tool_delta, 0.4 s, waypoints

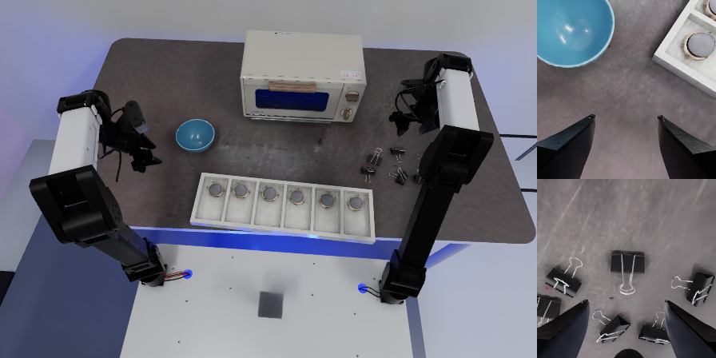R 426 752 581, 0 100 1, 99 0 10, 58. L -292 718 478, 42 88 21, 44 1 -90, 49. Camera 857, 1 87 49, 100 -2 0

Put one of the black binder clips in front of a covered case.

R503500581499500501501 L500500500500500500501
